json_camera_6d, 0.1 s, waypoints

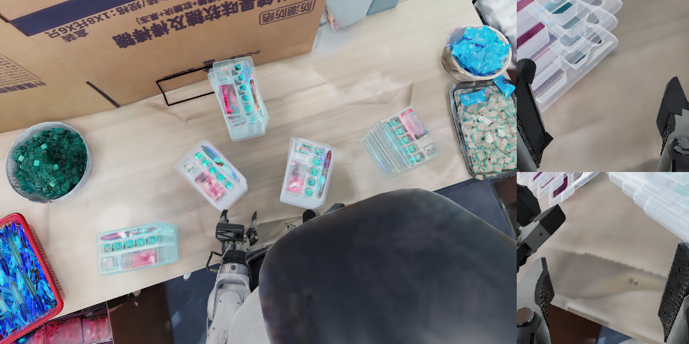R 108 135 947, -76 -50 43, 63 -36 69, 71. L -51 118 968, 7 -86 50, 100 7 -1, 72. Camera 1024, 0 -19 -98
{"right": {"position": [0.108, 0.135, 0.947], "rotation": [0.191, -0.789, -0.585, 0.627, -0.360, 0.691], "gripper": 0.071}, "left": {"position": [-0.051, 0.118, 0.968], "rotation": [0.024, -0.500, -0.866, 0.998, 0.068, -0.012], "gripper": 0.072}}

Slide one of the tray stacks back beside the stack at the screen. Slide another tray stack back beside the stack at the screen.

{"right": {"position": [0.124, 0.110, 0.952], "rotation": [0.242, -0.770, -0.591, 0.664, -0.313, 0.679], "gripper": 0.070}, "left": {"position": [-0.073, 0.105, 0.970], "rotation": [0.022, -0.497, -0.867, 0.997, 0.071, -0.016], "gripper": 0.071}}
